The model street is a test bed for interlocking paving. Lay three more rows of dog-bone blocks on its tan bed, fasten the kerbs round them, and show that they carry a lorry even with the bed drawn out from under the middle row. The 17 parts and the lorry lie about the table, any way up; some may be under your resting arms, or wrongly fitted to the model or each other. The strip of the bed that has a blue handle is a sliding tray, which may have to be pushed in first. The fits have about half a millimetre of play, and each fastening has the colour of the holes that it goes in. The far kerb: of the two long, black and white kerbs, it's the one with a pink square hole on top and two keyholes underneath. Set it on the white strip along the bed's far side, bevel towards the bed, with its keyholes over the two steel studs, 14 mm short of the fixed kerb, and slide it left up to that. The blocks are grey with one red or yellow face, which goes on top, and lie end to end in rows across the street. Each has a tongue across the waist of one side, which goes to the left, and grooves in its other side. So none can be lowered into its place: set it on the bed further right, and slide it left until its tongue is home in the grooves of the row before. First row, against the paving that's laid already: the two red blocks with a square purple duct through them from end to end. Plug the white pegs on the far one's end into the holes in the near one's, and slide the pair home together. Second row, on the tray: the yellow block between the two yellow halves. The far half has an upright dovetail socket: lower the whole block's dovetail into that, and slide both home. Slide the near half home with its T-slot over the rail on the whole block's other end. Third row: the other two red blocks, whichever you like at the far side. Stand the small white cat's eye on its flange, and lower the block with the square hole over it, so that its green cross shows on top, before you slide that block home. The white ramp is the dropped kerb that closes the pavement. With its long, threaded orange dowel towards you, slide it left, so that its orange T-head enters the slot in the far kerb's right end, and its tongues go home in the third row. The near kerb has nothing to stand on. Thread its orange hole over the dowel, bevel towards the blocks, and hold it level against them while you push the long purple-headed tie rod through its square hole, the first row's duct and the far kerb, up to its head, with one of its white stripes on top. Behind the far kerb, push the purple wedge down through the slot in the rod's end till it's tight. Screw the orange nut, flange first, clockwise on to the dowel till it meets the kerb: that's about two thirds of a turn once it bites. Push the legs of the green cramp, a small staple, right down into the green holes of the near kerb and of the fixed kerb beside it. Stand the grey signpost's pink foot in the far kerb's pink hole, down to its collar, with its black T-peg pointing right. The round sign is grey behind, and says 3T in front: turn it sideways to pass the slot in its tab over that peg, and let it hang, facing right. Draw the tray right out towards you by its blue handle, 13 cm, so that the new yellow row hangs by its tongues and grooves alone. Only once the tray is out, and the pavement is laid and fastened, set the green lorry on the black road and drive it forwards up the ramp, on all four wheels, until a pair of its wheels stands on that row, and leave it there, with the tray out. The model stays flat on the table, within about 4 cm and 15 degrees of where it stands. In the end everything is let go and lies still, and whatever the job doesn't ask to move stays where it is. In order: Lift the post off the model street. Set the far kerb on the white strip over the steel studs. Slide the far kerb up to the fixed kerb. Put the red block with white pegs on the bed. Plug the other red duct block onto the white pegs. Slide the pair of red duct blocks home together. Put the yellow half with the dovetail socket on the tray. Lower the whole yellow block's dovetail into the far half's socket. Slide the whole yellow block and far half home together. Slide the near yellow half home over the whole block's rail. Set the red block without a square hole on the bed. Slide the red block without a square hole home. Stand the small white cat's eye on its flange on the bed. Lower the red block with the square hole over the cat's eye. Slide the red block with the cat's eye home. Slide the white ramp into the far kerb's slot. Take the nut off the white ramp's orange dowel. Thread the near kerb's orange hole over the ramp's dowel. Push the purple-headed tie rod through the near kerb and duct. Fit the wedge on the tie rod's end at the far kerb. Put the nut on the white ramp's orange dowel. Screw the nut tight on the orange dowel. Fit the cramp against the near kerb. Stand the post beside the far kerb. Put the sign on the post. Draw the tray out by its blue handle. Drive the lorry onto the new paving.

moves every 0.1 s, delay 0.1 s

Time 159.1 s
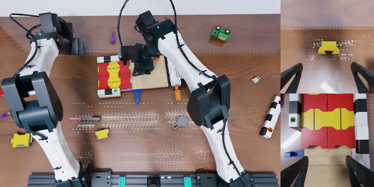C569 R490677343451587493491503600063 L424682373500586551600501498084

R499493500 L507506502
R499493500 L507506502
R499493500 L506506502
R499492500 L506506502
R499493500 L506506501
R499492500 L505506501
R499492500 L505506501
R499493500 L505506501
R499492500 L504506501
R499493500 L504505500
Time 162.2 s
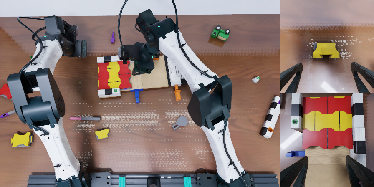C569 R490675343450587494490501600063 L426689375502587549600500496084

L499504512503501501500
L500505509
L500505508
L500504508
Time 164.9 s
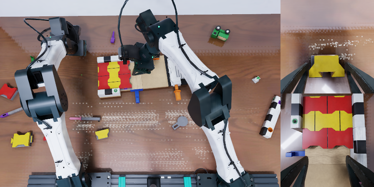C569 R490675343450587494490501600063 L426695381502586551600501495058

L500501499499500500460
L500502498499499500460
L500502498499499500460
L499502498
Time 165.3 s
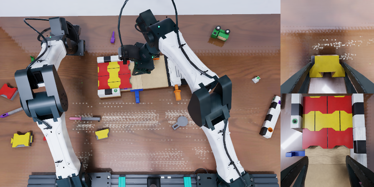C569 R490675343450587494490501600063 L426695381502586552600501494052

L499502498
L499502498
L499502498
L499502498
L499501498
L499502498
L499502498
L499502498
L499502498
L499501498
L499501498
L500501498
L500501499
R517488506501508499500 L499484498
R534476511502516499500 L499466498
R550465514502523498500 L511451501
R556458515503526498500 L522437507504499500490
R549466511502524497500 L533434507506498500490
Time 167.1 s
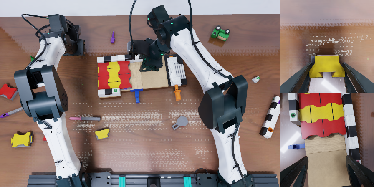C569 R501668345450586503504499600063 L428692378503590544600499495052

R542477506500522497500 L537433508508497501490
R537486503499520497500 L534436505508496501490
R536490500499520497500 L531441501507495501490
R537487500500520497500 L529444499506494501490
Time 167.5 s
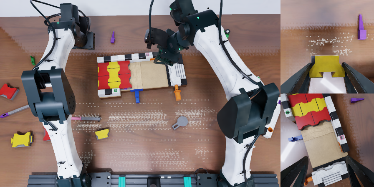C569 R514659347452586515524497597063 L441682379504590544600499494052

R538484500500520497500 L529444498506494500490
R538484499500520498500 L530444496507495500490
R538487498500520498500 L530444493508495500490
R537489496500520498500 L530445491508494500490
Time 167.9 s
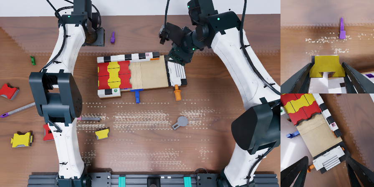C569 R526653346456586524541495591063 L453674376502591542600499496052

R537490494500520498500 L533451490507494500490
R537490493500520499500 L534457489507494500490
R536491493500520499500 L533463488507494500490
R536492492501520499500 L532472486507494500490
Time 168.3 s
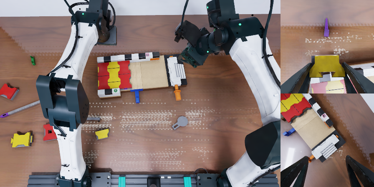C569 R537648343461586533557494582063 L466667373501590543600500498052

R537493490500521499500 L530481483506493500490
R535495489500520499500 L526488483505493500490
R535495489500520499500 L524496482504493500490
R535497487500521499500 L524500481504493500490
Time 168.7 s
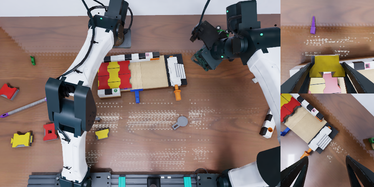C569 R548644338467585542571493570063 L478667368500589545600500500052

R532498488500520500500 L520498482505494500490
R533499487501520500500 L520498480505494500490
R534500485501521500500 L520498478506494500490
R531502485500520500500 L517496480506494500490
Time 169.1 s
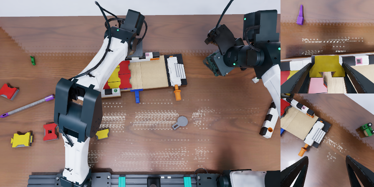C569 R558642333474583550582492557063 L488674362498589546600501502052

R532501484500521500500 L516499478506495499490
R534503482501522501500 L515502478506494499490
R530504485500520500500 L509499481505494500490
R531504482501521501500 L505504486504495500490
